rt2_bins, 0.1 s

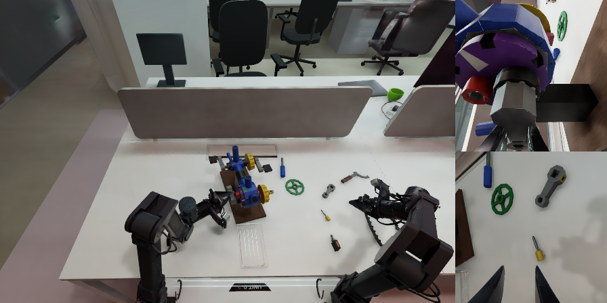R 288 -412 140, 56 43 -71, -12 -81 -58, 28. L 346 54 125, 53 -85 -4, -5 2 -100, 17. Camera -120 72 890, 67 0 -74, -1 -100 0

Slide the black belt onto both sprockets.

0 123 118 125 114 128 130 176 128 128 128 128 128 128 255
